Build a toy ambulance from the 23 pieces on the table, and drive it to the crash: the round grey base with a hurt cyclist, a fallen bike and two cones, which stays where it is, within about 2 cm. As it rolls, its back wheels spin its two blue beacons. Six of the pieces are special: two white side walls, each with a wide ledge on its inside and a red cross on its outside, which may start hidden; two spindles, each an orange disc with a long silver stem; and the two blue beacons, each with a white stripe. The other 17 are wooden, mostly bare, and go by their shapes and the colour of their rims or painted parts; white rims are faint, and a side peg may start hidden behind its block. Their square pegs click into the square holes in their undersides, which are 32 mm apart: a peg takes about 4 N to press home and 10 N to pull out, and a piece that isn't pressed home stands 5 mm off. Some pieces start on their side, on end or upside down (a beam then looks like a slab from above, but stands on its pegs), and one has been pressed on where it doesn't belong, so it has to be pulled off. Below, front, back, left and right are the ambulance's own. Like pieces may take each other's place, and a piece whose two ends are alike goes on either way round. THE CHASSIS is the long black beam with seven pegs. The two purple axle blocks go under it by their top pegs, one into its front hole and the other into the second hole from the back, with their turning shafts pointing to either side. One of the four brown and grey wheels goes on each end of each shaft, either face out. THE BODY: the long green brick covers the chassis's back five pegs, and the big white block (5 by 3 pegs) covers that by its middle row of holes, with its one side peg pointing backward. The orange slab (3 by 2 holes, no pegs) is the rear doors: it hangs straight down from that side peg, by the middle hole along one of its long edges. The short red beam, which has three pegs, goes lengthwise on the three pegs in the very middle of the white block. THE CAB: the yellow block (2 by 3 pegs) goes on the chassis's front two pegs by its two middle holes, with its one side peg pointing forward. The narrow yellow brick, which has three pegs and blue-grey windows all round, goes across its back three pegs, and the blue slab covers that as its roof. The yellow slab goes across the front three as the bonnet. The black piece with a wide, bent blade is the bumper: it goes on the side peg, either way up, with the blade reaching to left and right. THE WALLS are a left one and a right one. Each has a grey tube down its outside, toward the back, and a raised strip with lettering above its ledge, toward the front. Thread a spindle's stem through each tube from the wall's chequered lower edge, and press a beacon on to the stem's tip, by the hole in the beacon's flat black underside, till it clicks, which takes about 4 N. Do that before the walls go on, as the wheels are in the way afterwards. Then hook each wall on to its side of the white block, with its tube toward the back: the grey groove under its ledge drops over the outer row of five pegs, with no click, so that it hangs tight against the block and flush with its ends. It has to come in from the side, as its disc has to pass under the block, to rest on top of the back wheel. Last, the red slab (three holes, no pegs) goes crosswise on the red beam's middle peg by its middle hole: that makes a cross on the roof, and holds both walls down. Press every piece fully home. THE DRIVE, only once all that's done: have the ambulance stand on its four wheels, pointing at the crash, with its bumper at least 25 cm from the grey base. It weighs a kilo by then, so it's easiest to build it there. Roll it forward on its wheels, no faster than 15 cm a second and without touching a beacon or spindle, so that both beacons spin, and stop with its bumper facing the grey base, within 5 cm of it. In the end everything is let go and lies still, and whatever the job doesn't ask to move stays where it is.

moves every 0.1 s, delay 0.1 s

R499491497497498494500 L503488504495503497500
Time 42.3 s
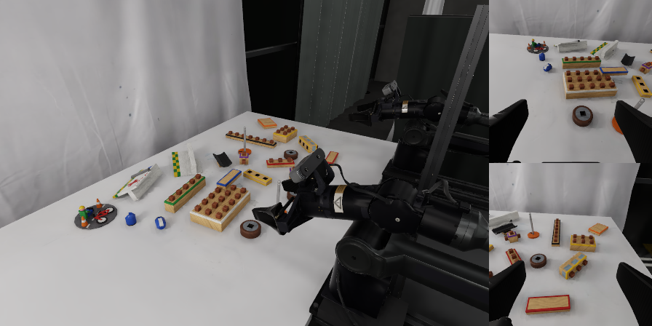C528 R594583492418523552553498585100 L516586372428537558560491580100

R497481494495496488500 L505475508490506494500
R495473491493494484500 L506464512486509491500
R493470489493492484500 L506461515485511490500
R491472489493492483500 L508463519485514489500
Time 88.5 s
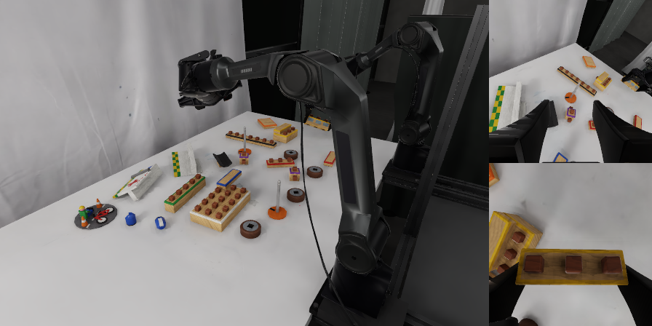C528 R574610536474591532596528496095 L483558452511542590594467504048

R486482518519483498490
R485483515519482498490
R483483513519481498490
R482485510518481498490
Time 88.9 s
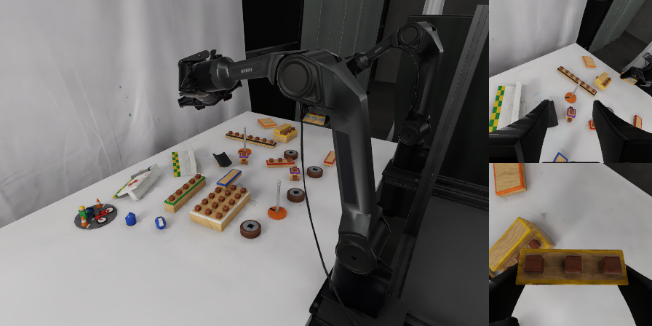C528 R570607540470585543595524519095 L483558452511542590594467504048

R481486508518480498490
R480487505516480499490
R479488503515480499490
R477490501514480499490
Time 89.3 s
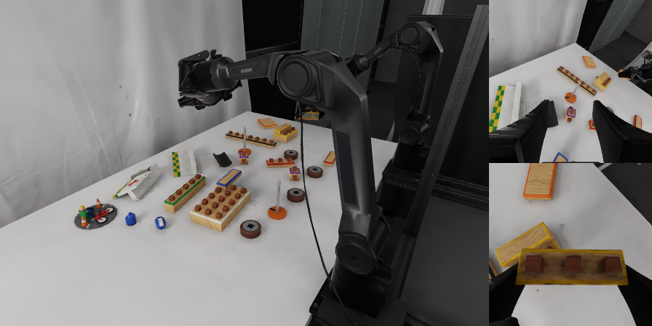C528 R564604542462579549589516542095 L483558452511542590594467504048

R477492498514479499490
R476496495513478498490
R476499491512477498490
R476504487511477497490
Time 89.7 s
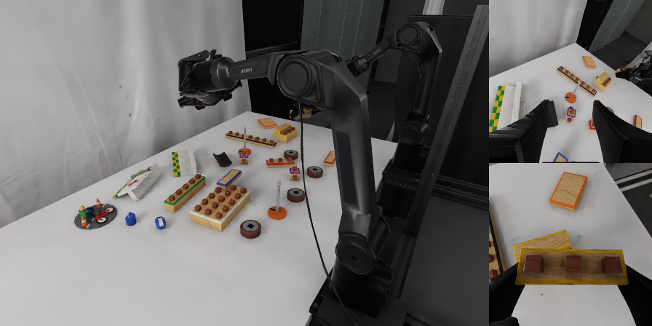C528 R557603540453573549577507563095 L483558452511542590594467504048

R477508485509478498490
R483507488507484498490
R488509494504490499490
R492511499503495500490
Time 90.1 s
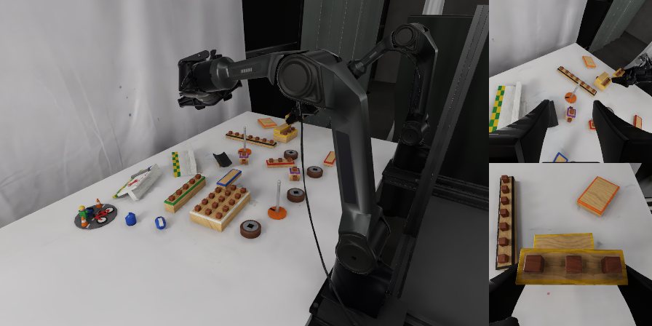C528 R552606536446571545564500577095 L483558452511542590594467504048

R494512502
R495510503
R495508503
R495506503501500502490
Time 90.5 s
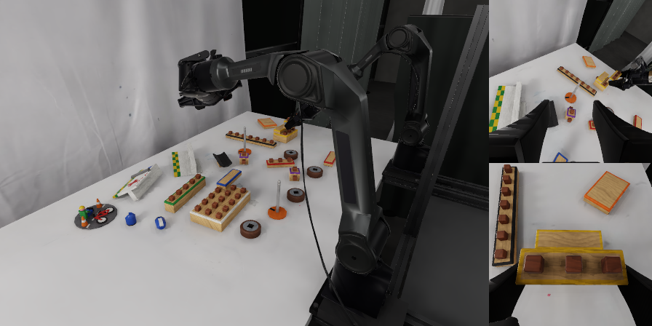C528 R551611536445572543561499579095 L483558452511542590594467504048

R495505503
R496505503
R496504503501499502490
R497501503
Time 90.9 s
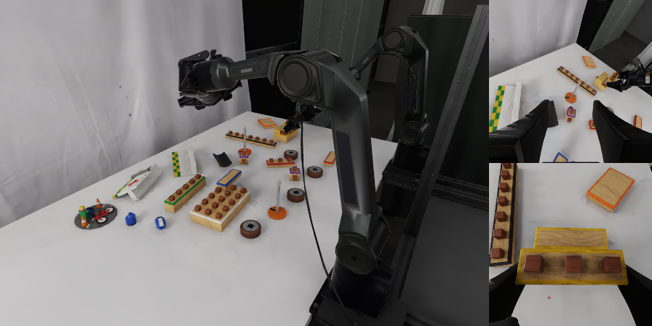C528 R550613536445572543561499580095 L483558452511542590594467504048

R498499503
R498498503
R498498503
R498498503
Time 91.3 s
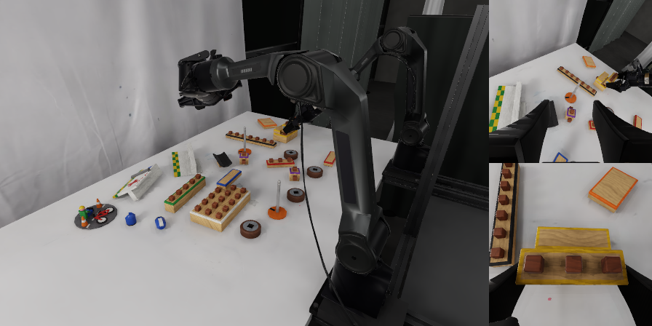C528 R549614535444572542560499580095 L483558452511542590594467504048

R498497503
R499497502
R500498502
R500499502
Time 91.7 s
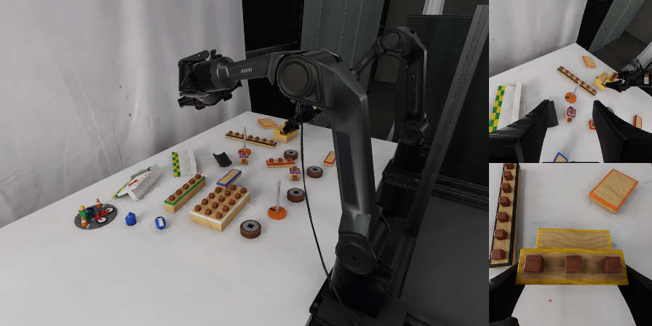C528 R549613536443571543560499580095 L483558452511542590594467504048

R500499502
hold
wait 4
R500501503
R500502506
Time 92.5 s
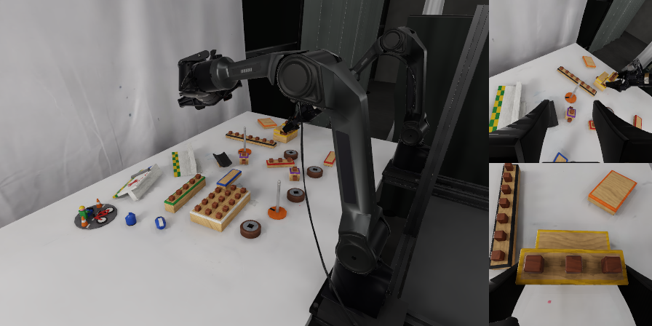C528 R549613536444571543560499580095 L483558452511542590594467504048

R499502507
R498499506
R497497504
R497497502
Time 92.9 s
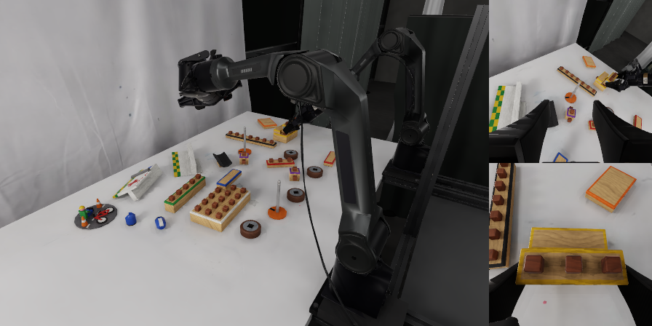C528 R550615537444571542560499580095 L483558452511542590594467504048

R497497502
R497497502
R497497502
R497497501
R498498501
